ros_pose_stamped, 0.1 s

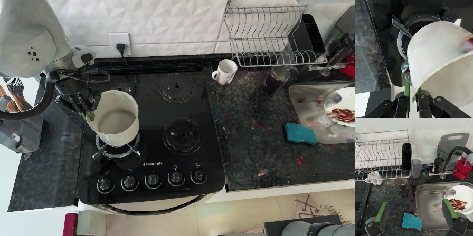R 347 -620 444, 83 1 -56, -1 -100 -2, 85. L 425 206 178, -27 -11 -96, 1 -99 11, 7. Camera 81 -6 776, 46 -9 -88, -10 -99 5
right_pose: {position: {x: 0.3469, y: -0.6197, z: 0.4436}, orientation: {x: -0.882, y: 0.007, z: -0.472, w: 0.008}}
right_gripper: {position: 0.0851}
left_pose: {position: {x: 0.4246, y: 0.2057, z: 0.1782}, orientation: {x: 0.989, y: -0.003, z: -0.137, w: 0.057}}
left_gripper: {position: 0.0071}

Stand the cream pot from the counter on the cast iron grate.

left_pose: {position: {x: 0.4083, y: 0.2123, z: 0.1834}, orientation: {x: 0.987, y: -0.007, z: -0.151, w: 0.060}}
left_gripper: {position: 0.0000}
